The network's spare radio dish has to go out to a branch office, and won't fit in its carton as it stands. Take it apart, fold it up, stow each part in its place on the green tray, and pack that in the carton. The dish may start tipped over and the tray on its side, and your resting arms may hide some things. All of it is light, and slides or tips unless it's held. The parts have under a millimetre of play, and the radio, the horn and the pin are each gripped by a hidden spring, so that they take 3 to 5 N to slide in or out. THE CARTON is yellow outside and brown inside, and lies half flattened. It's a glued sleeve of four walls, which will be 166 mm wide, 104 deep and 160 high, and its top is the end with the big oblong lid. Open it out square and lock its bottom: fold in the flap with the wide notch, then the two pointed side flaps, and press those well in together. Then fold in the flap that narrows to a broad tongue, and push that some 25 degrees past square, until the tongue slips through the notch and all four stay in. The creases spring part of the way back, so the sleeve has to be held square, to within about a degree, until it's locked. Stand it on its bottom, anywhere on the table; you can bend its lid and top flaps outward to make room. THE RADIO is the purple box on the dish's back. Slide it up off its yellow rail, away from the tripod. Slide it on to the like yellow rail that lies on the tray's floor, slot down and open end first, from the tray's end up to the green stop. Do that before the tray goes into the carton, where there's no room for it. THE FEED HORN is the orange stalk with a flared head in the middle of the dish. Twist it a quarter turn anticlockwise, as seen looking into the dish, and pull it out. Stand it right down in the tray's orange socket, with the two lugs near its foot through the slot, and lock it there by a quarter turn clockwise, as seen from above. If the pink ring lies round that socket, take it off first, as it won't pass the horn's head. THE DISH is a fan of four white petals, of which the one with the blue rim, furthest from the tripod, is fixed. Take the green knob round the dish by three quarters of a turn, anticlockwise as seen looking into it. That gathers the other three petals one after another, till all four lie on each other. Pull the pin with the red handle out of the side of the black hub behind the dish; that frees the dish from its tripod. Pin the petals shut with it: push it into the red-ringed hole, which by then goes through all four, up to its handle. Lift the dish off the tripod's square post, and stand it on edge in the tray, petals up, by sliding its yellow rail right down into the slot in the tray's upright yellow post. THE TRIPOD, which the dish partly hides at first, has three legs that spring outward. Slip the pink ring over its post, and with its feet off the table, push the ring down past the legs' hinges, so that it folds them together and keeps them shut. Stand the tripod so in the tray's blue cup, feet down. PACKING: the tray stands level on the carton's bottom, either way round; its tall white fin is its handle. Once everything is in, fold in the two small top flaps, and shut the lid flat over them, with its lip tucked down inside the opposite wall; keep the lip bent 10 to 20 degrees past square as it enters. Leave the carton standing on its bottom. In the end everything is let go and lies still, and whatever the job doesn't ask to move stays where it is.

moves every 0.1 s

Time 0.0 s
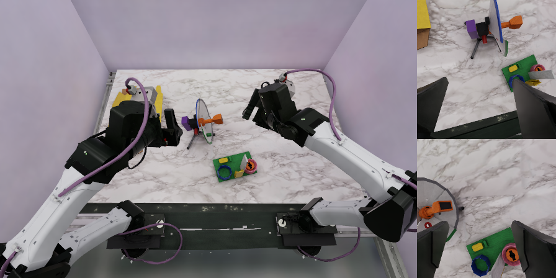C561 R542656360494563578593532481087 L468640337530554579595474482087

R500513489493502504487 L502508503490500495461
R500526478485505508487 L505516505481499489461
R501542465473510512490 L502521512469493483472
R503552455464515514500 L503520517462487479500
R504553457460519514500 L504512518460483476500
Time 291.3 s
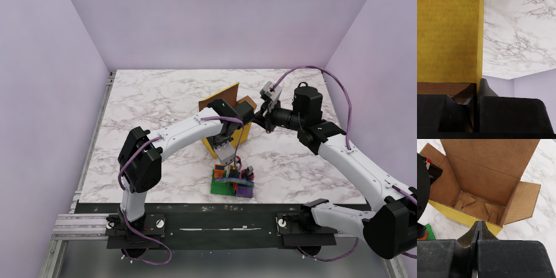C561 R535656359425539553558500582000 L498675355482593531415501448003

R479494527 L499503498
R480494528 L499503498
R479495528 L499503498
R481494524 L499503498
R478497527 L499503498
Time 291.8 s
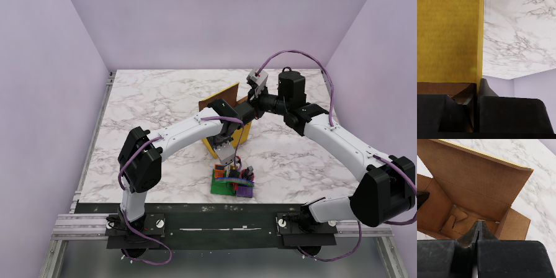C561 R528655370426541553558499582000 L498675355482593531415501448003

R477498528 L499503498
R480496525 L499503498
R478498528 L499503498
R478500528 L499503498
R480498523 L499503498
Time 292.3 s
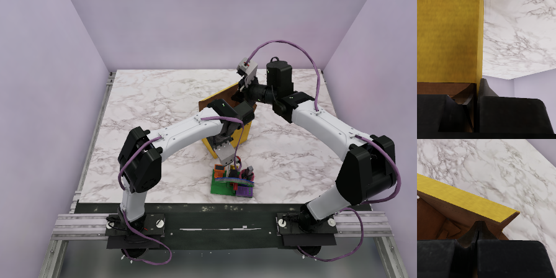C561 R521655382426540554558499581000 L498675355482593531415501448003

R481500521500500500500 L499503498
R483500516 L499503498
R495497503 L499502498
R508499487 L499502498
R519501469 L500502498
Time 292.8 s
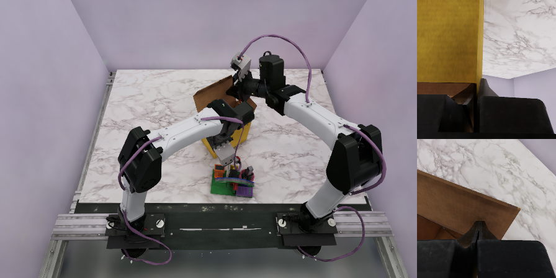C561 R518656385426541553558499582000 L498675356481593532415500447003

R526499458 L500502498
R521492465 L499502498
R522490465 L500502498
R520496465 L500502498
R518505467 L500502498
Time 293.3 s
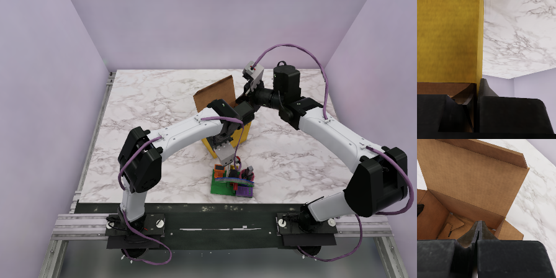C561 R526653374426539555559499581000 L498675356481593532415500447003

R517504469 L500502498
R514503472 L500502498
R514506472 L500502498
R513507474 L500502498
R511506478 L499502498
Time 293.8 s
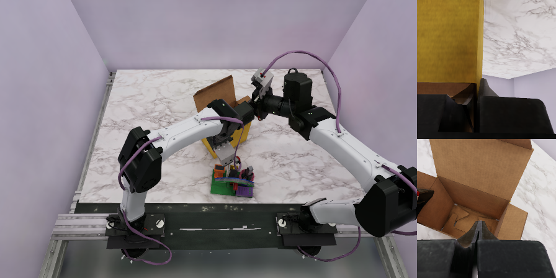C561 R531651367426538555559498581000 L498675356481593532415500447003

R509508480498499499500 L500502498
R508509481497499499500 L500502498
R507510481497498499500 L500502498
R507508483497498499500 L500502498
R508508483497498499500 L500502498
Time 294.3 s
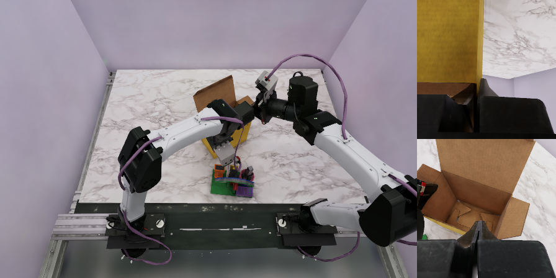C561 R533651363426538555559498580000 L498675356481593532415500447003

R506509484498498499500 L500502498
R504510486498498498500 L500502498
R503510488498498498500 L500502498
R502509490498499499500 L499502498
R502509491497499499500 L500502498
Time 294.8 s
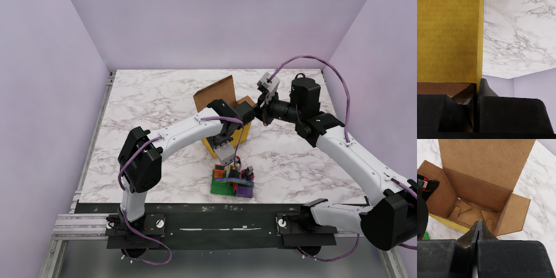C561 R534651362426538555559498581000 L498675356481593532415500447003

R502509491 L499502498
R501507492 L500502498
R500505494 L500502498
R500502497 L500502498
L500502498
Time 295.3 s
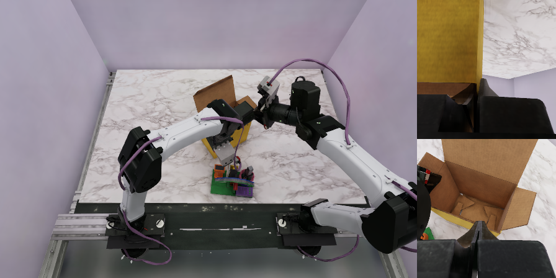C561 R535653360426540554559500581000 L498675356481593532415500447003

L500502498
L500502498
L500502498
L499500500
L498499502
L498499501499499500540
L499499500499500500540
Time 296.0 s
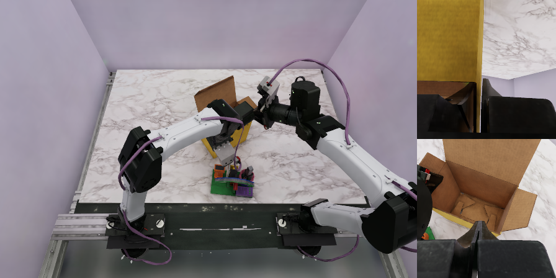C561 R535653359426540554559500581000 L498675355481593531415500448024

L499498500499500500540
L499496501500500500529
L499496501500500500525
L499496501500500500515
L499495502
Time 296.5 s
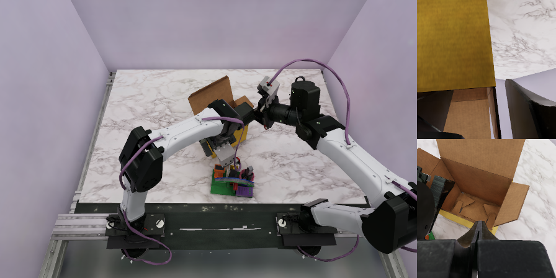C561 R535653359426540554559500581000 L498676355480593530415499448068

L500495502
L501495503
L501495503
L501495503
L502495502
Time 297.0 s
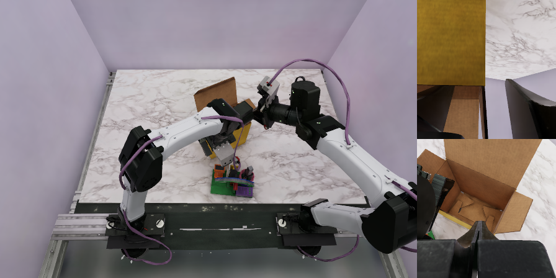C561 R535653359426540554559500581000 L497676355480594529415498447068

L502496501
L502497501
L501497501
L501498501
L501498501
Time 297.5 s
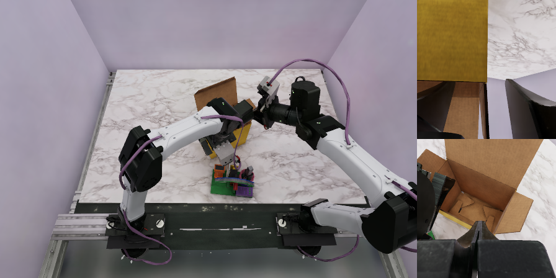C561 R535653359426540554559500581000 L497675356481594529415499447068

hold
hold
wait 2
L500494498500504498460
L501488496499508497460
L502484494500509496460
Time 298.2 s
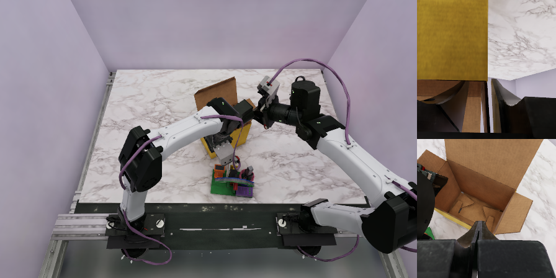C561 R535653359426540554559500581000 L498674356482594530413499450028

L501480492501509494479
L499483492501506495484
L498490493501503496493
L501497496501501497500
L504501498501501496500
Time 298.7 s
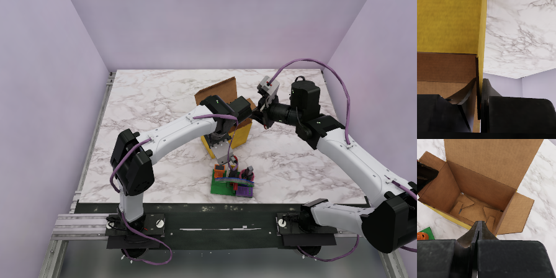C561 R535653359426540554559500581000 L498669355487594532411503454008

L507499501504501490500
L509498504507500485500
L509496503509500480500
L509491504512500477500
L509490504512501475500
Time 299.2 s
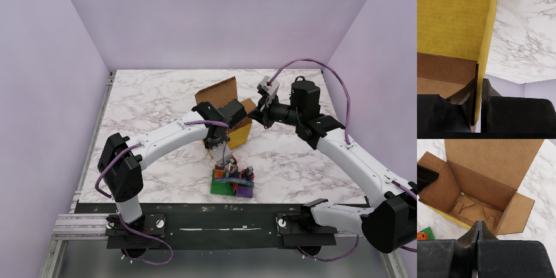C561 R535653359426540554559500581000 L498671354497593536412515455008

L509490504513501475500
L510491505513501475500
L511491505513501475500
L510491505512501476500
L509491504512501477500
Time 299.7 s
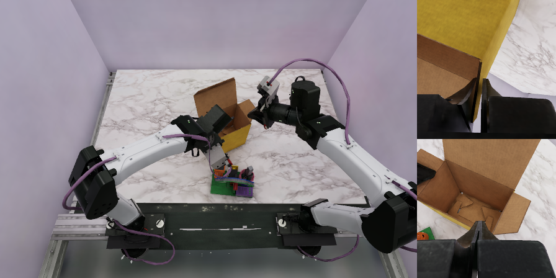C561 R535653359426540554559500581000 L497670354519586548419541458008

L506494502510500480500
L504497500508500484500
L503498500505500489536
L502500499502500493536
L503499499501500494527
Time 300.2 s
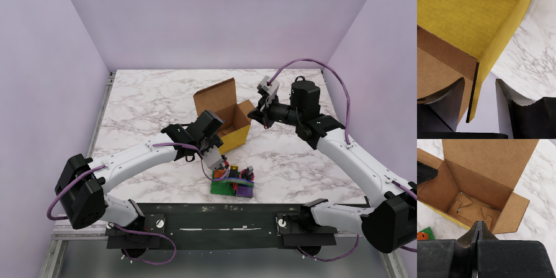C561 R535653359426540554559500581000 L496670354527581553423551461042

L503499499502500494500
L503499499502500495500
L503498500502500495500
L502498499501500495500
L501499499501500496500
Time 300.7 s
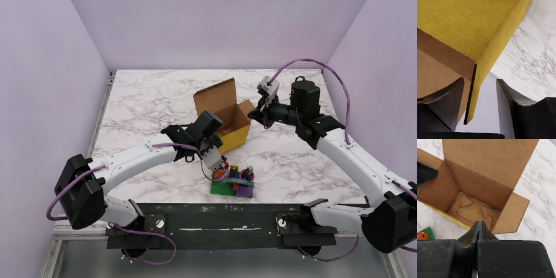C561 R535653359426540554559500581000 L496671353527581552423551461043

R500502499 L497494492500500497500
R501504498499500499500 L494489486499500499500
R503502486497500499500 L490481480
R506499474496500498500 L487477477
R509499464491503498500 L490472476
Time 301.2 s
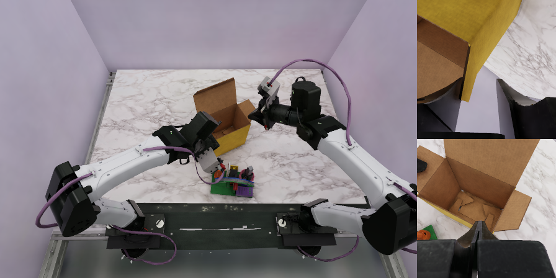C561 R535652357426541553558501581000 L492666349527581551423551461043

R512499457488506498500 L492468478500499498500
R512508457476513497517 L496469483501498495500
R512517458465520496517 L499474487501497493500
R510521463458528493516 L499483493497491486477
R509521466457533491500 L499489498493485479477
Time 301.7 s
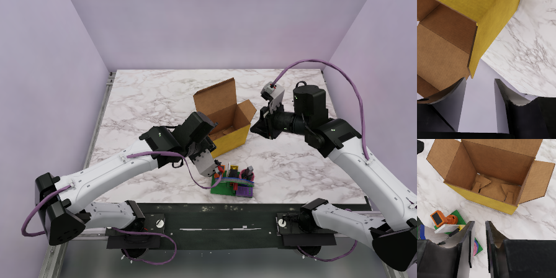C561 R536650344433555550568518571016 L491658344531580551427554459030

R508524470459538487500 L498492501488477469482
R510526472462542483500 L496492503485472461500
R509525474470546480500 L497492504483469456500
R509523476477549478500 L499494502482470454500
R503522476489548477500 L502498501481471454500
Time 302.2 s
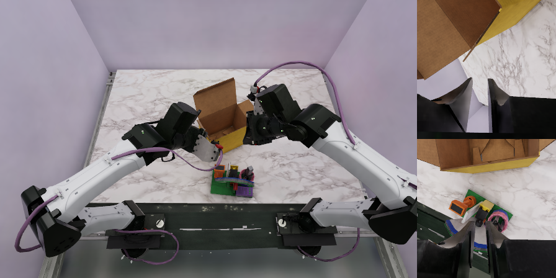C561 R530654334464582544592524530017 L485656345543574552471566431020

R498522476499546477500 L504498501480473454500
R492525470510538479500 L503498502481475455500
R488527467519533481500 L501496504483476456500
R492526469525527485500 L498497504484477457500
R496524474528523490500 L497496504485479457500
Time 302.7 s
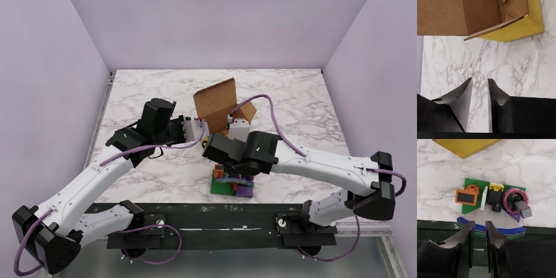C561 R517665316496583556600503503017 L479658347555562556526551418020

R504516485525519494500 L496496505485480457500
R510510493521515496500 L496496506485481457500
R516505503515512495500 L498494506486484458500
R519503508511509494500 L501493505488487459500
R520502510509506493500 L504491504491492466500
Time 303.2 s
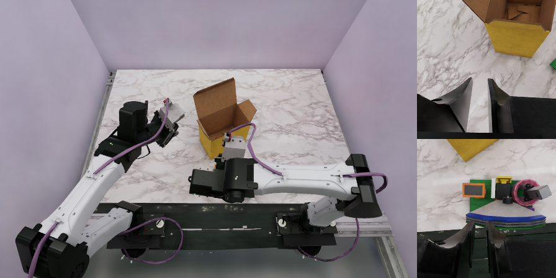C561 R513669311502574567599506491017 L472660349562548563564516425020

R519501508508504493500 L506489503494496471500
R519501508507502492500 L509487502498500480500
R519502507507502492500 L510489500500502486500
R517502506506501492500 L510491499502503491500
R512501504504501494500 L509493499502503494500
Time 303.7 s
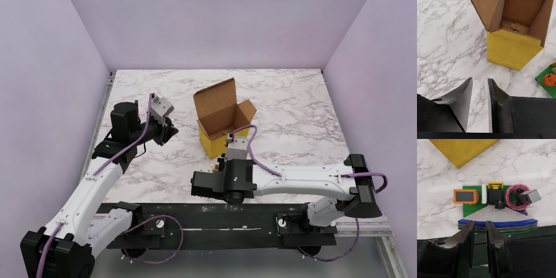C561 R517669313507571570599502488017 L472658350566540563569500427020

R507499503503500497500 L507495499502502495500
R503499501 L506496500502502496500
L505497500502502497500
L504497500502502498500
L502498500
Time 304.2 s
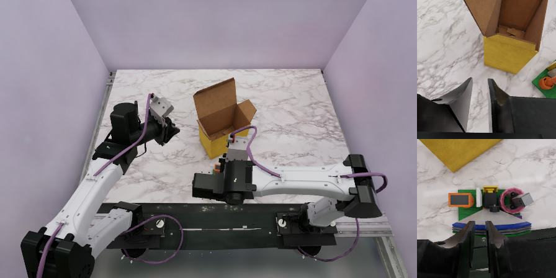C561 R519669313509569572599499488017 L473657350569536563568499426020

hold
hold
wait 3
R498502505498500501500
R497504511498501500500
R499511517
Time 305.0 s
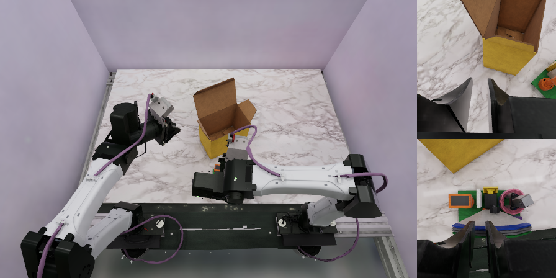C561 R519669314509569572599499488017 L473657350570535563567499426020

R500516520
R500517516
R497514513
R495511511498498502500
R496510510498499502500
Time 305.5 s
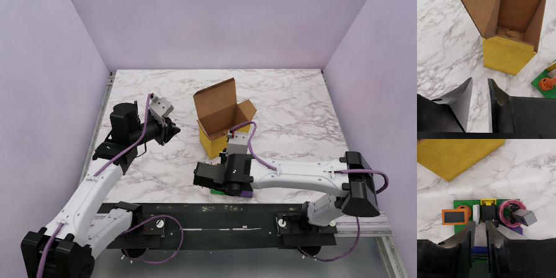C561 R520674320512568572599497487017 L473657350570535563567499426020

R496509509498499502500
R497508507497499502500
R497508506497499502500
R497508506497499502500
R497508507498499502500
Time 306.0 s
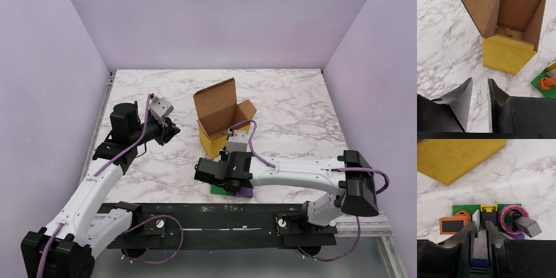C561 R520677323512569572599497487017 L473657350570535562567499426020

R496506505498499502500
R496504503498499502500
R496502502498499502500
R497502501498499502500
R497502501497499502500
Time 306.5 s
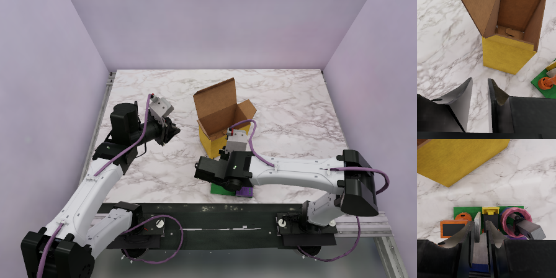C561 R520678324511569572599498487017 L473657350570536562567499426020

R498501501
hold
R499499499
R499498499
R500498499
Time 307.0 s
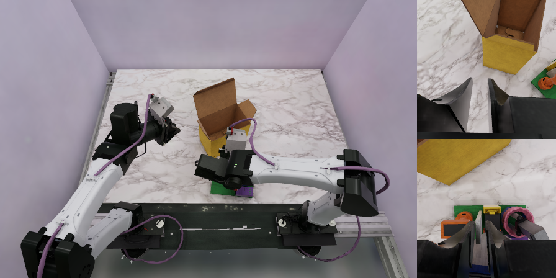C561 R519679324510571570599498488017 L473657350570536562567499426020

R500498500
hold
hold
hold
R500500500501501500483
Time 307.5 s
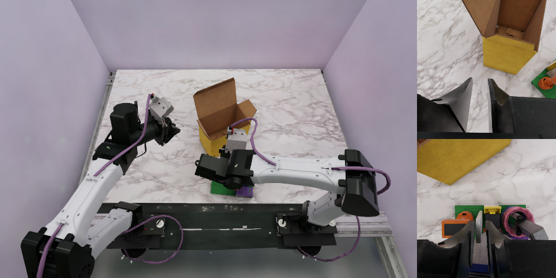C561 R519678324509571570599499488014 L473657350569536563567499426020

R500500500501501500483
R500500500501501500490
R501500500501501499495
R501500501501501499495
R501500501501501499495
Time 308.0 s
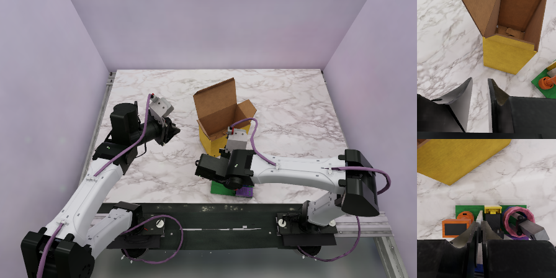C561 R519678324509571570599499487006 L473657350569536563567499426020

hold
hold
hold
hold
hold
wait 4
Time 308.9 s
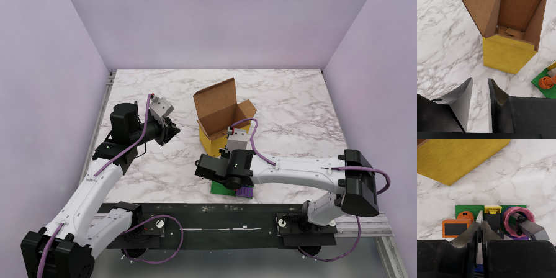C561 R520678324510571570599499487006 L473657350569536563567499426020

hold
hold
hold
R505488498499498496495
R510476496498497493495
R516460502498496494495
